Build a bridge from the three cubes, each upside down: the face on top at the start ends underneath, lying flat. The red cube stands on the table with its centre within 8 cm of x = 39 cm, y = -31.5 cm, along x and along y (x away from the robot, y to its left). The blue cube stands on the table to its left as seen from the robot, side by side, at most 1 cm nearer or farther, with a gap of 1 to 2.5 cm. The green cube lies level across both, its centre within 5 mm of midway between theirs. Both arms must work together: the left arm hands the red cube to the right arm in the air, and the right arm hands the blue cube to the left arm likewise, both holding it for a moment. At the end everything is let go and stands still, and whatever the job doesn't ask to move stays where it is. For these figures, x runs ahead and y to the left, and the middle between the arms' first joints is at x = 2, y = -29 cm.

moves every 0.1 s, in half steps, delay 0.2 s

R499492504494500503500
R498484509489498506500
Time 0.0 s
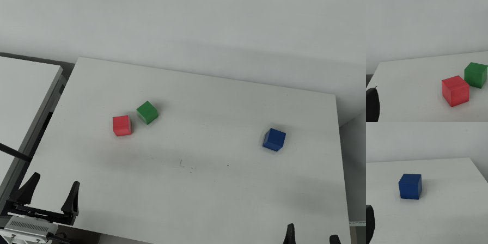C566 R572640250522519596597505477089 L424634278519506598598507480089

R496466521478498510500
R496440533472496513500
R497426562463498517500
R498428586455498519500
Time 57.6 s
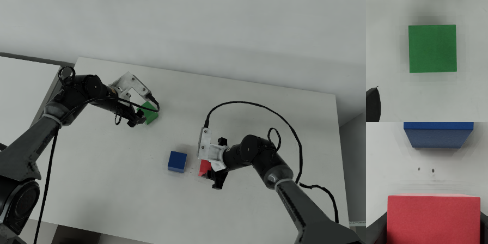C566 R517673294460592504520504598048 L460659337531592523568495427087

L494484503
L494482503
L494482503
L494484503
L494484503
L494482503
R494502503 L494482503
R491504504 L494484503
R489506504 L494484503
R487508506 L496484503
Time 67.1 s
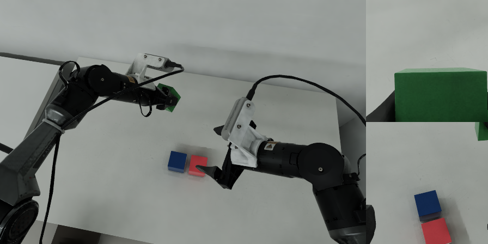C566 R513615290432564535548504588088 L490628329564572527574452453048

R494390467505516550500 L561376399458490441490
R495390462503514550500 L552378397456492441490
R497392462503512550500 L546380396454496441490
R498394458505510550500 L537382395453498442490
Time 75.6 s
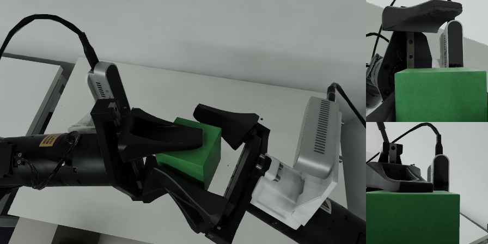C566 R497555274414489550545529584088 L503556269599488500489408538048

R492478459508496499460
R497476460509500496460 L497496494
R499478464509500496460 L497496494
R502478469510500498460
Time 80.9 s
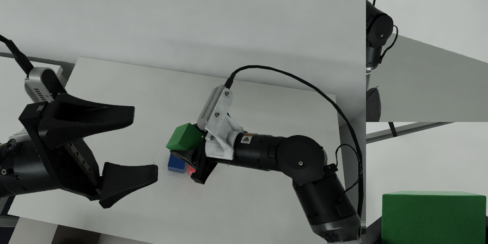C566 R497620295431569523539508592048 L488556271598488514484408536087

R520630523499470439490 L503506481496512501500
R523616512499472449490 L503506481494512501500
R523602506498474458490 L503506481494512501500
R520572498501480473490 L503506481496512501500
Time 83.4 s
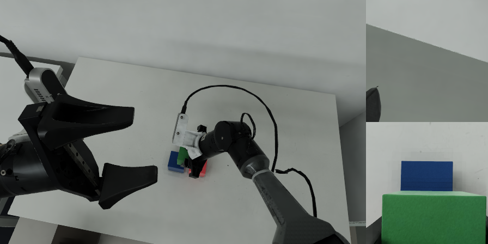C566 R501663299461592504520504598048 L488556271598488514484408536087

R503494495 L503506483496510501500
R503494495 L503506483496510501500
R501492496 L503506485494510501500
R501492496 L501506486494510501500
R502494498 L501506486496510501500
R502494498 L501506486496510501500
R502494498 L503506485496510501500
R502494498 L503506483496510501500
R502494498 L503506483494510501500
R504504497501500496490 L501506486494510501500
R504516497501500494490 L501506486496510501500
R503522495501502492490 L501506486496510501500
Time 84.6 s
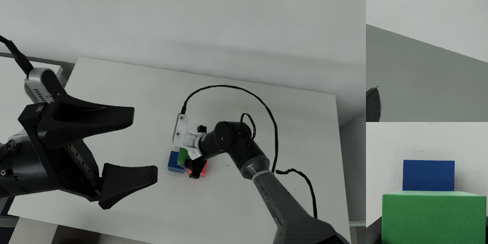C566 R501663299461592504519504598048 L488556271598488514484408536087

R504522497501502492490 L503508485496510501500
R503518504503504493490 L503506483496510501500
R503516506503504495490 L503506483494510501500
R503512506 L501506486494510501500
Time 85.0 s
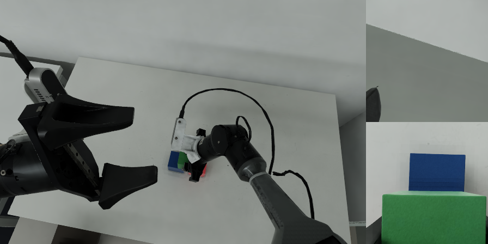C566 R502666297465594503519504598048 L488556271598488514484408536087

R503510506 L501506486496510501500
R501506506 L501506486496510501500
R501506506 L503506485496510501500
R501506506 L503506483494510501500
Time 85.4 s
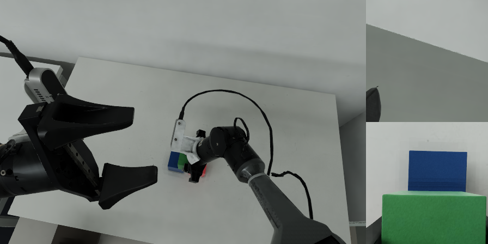C566 R502667297466594503519503598048 L488556271598489514484408536087

R501506508 L503506483494510501500
R501504508 L501506486496510501500
R501504508 L501506486496510501500
R501504508 L501506486496510501500
R501504506 L503506485494510501500
R501504506 L503506483494510501500
R501504506 L503506485496510501500
R501504506 L501506486496510501500
R501504506 L501506486496510501500
R501504504 L503506485494510501500
R500504502 L503506485494510501500
L503506483496510501500
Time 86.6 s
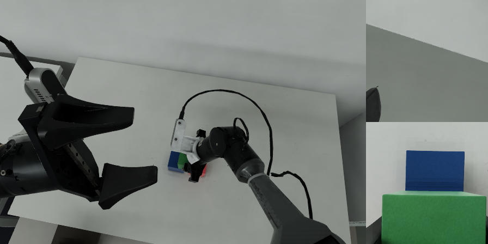C566 R502667298466594504520503598048 L488556271598489514484408536087

L501506486496510501500
L501506486496510501500
L501506486496510501500
L503506485494510501500
L503506485494510501500
L503506483496510501500
L501506486496510501500
L501506486496510501500
R502502500 L501506486496510501500
R502506500 L503506485494510501500
R502508502 L503506483494510501500
R500510502 L503506483496512501500
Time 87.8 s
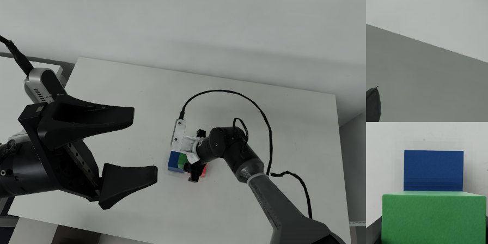C566 R502668298467594504520503598048 L488556271598489514484408536087

R500510502 L501506486496510501500
R500510500 L501506486496510501500
R500510500 L503506485494510501500
R500510500 L503506483494510501500
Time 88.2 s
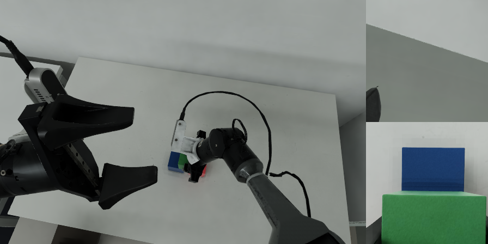C566 R502669298467594505521503598048 L488556271598489514484408536087

R500514498 L503506483496510501500
R500500500 L501506486496510501500
L501506486496510501500
L501506486496510501500
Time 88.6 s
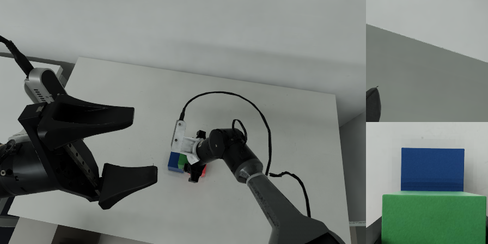C566 R502669298466594505520502598048 L488556271598489514484408536087

L503506485496510501500
R500502500500500500540 L503506485494510501500
R500502500500500500540 L503506485494510501500
R500502500500500500534 L501506486496510501500
R500498500500500500514 L501506486496510501500
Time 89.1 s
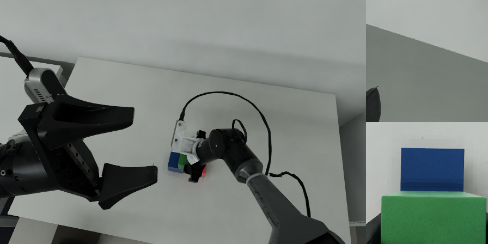C566 R502670298467594505520502598074 L488556271598489514484408536087

L503506485496510501500
L503506485494510501500
L503506485494510501500
L501506486496510501500
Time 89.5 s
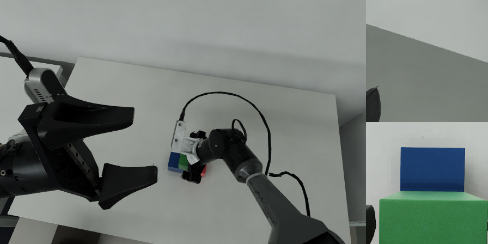C566 R502670298467594505521502598088 L488556271598489514484408536087

R502488500 L501506486496510501500
R504478499 L503506485496510501500
R508458499502500502500 L503506485494510501500
R513436502505502503500 L503506485494510501500
R519410503511504504500 L501506486496510501500
R523396502513506504500 L501506486496510501500
R525396502515506505500 L503506485496510501500
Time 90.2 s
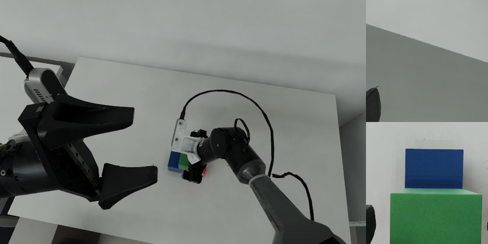C566 R503663297466594506521501598088 L488556271598489514484408536087

R523402502515506505500 L503506485496510501500
R519420503515506505500 L503506485494510501500
R515434503515506505500 L501506486494510501500
R513452504511506504500 L501506486496510501500
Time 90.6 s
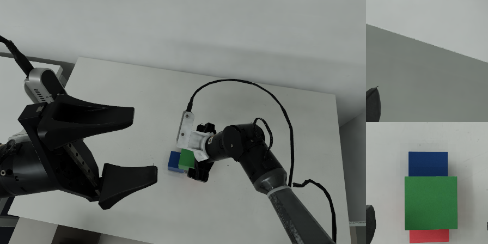C566 R506648297464592514523494597088 L488556271598489514484408536087

R511464504509506502500 L503506485496510501500
R509478504504504501500 L503506485496510501500
R509484504 L503506485494510501500
R507488507 L501506486494510501500
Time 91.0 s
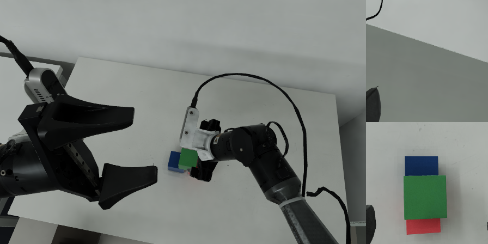C566 R507643297463591519524490596088 L488556271598489514484408536087

R505488507 L501506486496510501500
R506488509504504501500 L503506485496510501500
R504488509505504503500 L503506485496510501500
R504488509505502503500 L503506485494510501500
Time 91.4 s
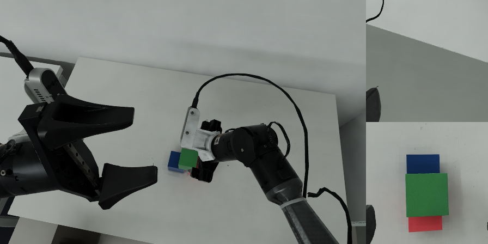C566 R507643296463591518525491597088 L488556271598489514484408536087

R504490509 L501506486494510501500
R504490509 L501506486496510501500
R504490509 L503506485496510501500
R502490510 L503506485496510501500
R502490510 L503506485494510501500
R501490508 L501506486494510501500
R501490508 L501506486496510501500
R501490508 L503506485496510501500
R501490508 L503506485496510501500
R501490508 L503506485496510501500
R501492508 L501506486494510501500
R499494508 L501506486494510501500
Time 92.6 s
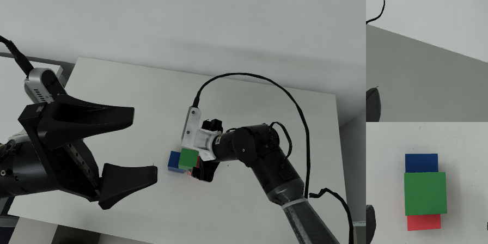C566 R508642296463591519525491596088 L488556271598489514484408536087

R499494506 L503506485496510501500
R499496506 L503506485496510501500
R499496506 L503506485496510501500
R499496506 L501506486496510501500
R499496506 L501506486494510501500
R499496506 L503506485494510501500
R499496504 L503506485496510501500
R499496504 L503506485496510501500
R498496502 L501506486496510501500
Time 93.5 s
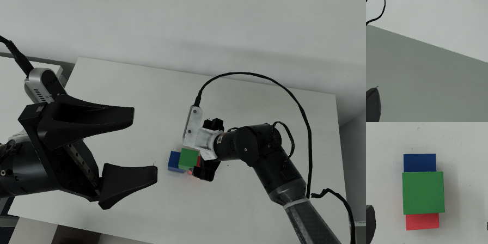C566 R508642297463591519525490596088 L488556271598489514484408536087

R498496502 L501506486494510501500
L503506485494510501500
L503506485496510501500
L503506485496510501500
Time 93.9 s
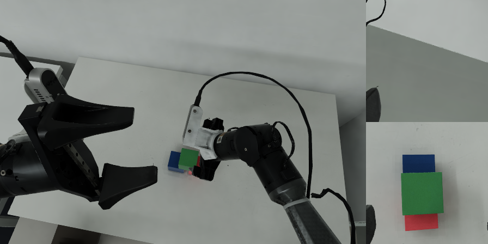C566 R508641297462591520526490596088 L488556271598489514484408536087

L501506486496510501500
L501506486494510501500
L503506485496510501500
L503506485496510501500
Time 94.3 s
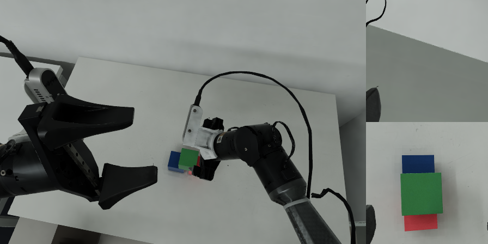C566 R508641297462591520526490596088 L488556271598489514484408536087

L503506485496510501500
L501506486494510501500
L501506486494510501500
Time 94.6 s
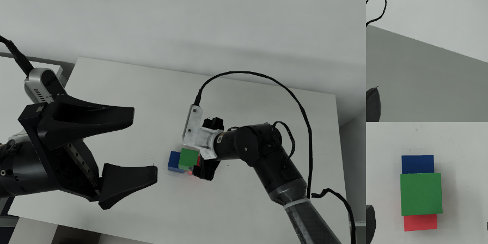C566 R508641297462590520526490596088 L488556271598489514484408536087

done
